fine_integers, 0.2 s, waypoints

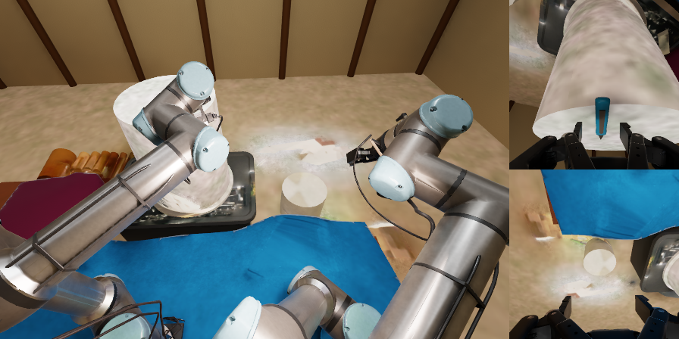R 379 -369 437, 50 0 -87, 2 100 0, 88. L 585 179 510, 69 34 -64, -45 89 -1, 56. Camera -107 -34 945, 68 -1 -73, -3 -100 -2
37884,-36867,43704,220,26194,9,8758,58542,17912,51036,-5365,22148,2374,5584

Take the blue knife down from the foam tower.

37884,-36867,43709,220,26194,8,8760,58932,18172,50066,-5338,22154,2379,5627
